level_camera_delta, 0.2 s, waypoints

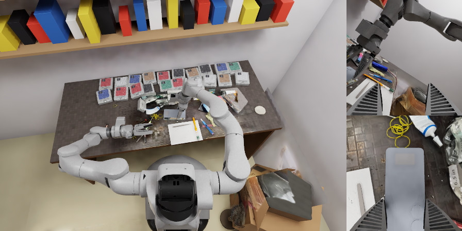R 14 1230 791, -20 98 2, 5 -1 100, 71. L -167 1089 585, 99 2 12, 11 -55 -83, 86. Camera 1274, -2 85 53, 100 2 0

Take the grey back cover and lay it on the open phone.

R498517497499498499496 L500500500500500500502
